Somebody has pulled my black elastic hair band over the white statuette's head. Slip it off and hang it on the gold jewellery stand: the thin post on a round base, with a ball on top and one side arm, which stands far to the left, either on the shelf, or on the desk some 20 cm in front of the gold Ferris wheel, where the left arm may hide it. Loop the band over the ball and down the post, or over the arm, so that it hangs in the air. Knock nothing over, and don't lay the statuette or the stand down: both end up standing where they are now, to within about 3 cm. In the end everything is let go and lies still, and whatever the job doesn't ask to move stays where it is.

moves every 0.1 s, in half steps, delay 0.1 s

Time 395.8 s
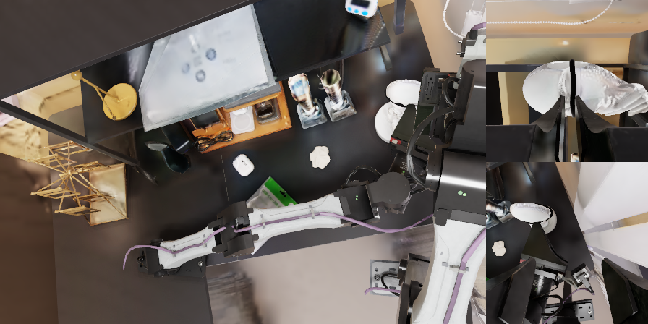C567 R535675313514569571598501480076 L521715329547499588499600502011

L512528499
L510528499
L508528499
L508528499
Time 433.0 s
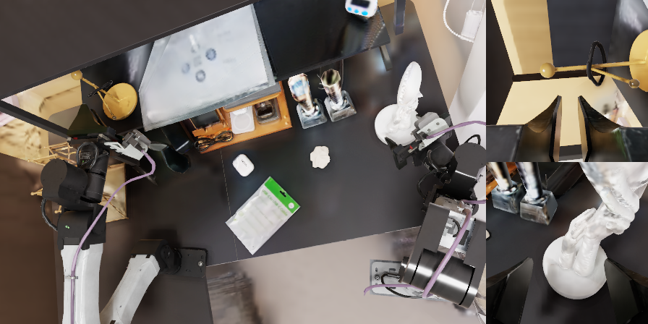C567 R517747331446517582583500555082 L357677334504510599498600490018

R532520468473524492500
R532522466473526494500
R532524466473526494500
R530526468473524494500
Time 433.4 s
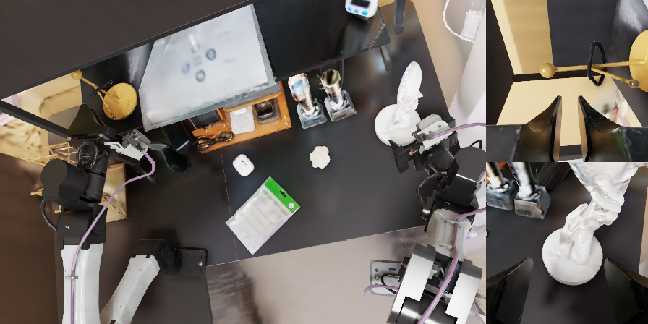C567 R519744327454523586588499548082 L357677334504510599498600490018

R530528468473522494500
R524528476478516496500
R521526484484512495500
R520522493488510495500
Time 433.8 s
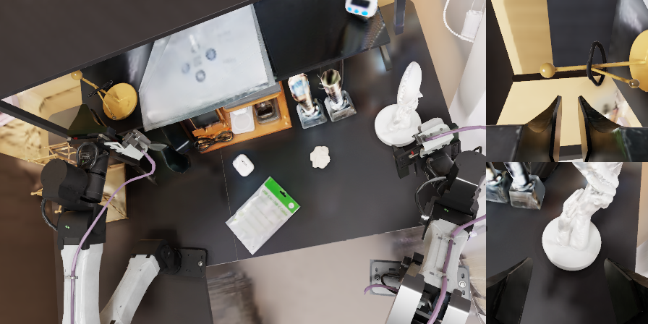C567 R521745324460530586591502541082 L357677334504510599498600490018

R520514497494508494500
R518510499496506494500
R516506499498506494500
R514504499498504494500
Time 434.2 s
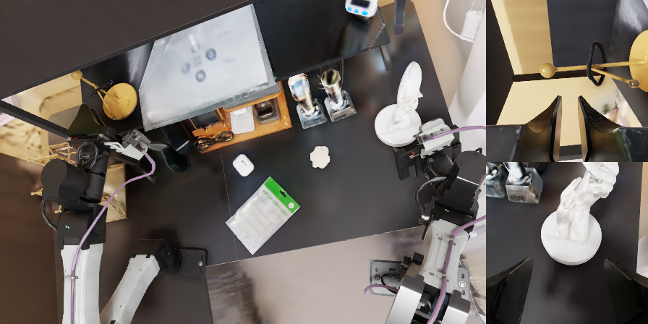C567 R521747323462533586592503540082 L357677334504510599498600490018

R510502501
R506498502
R504494504
R502492504
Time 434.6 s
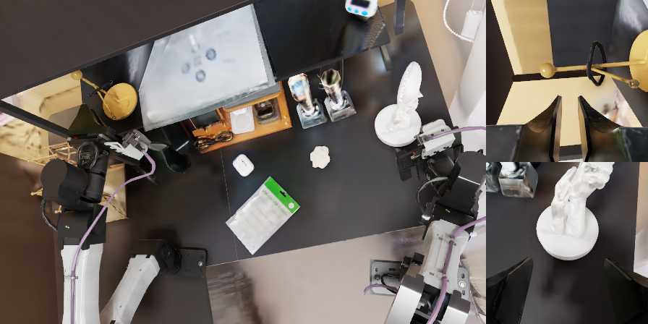C567 R523748322464536586592502538082 L357677334504510599498600490018

R502492506
R500492504
R500494502
hold
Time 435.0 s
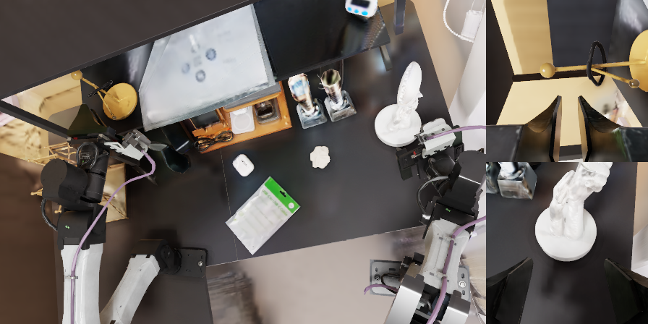C567 R523747323464535586592501538082 L357677334504510599498600490018

hold
hold
hold
hold
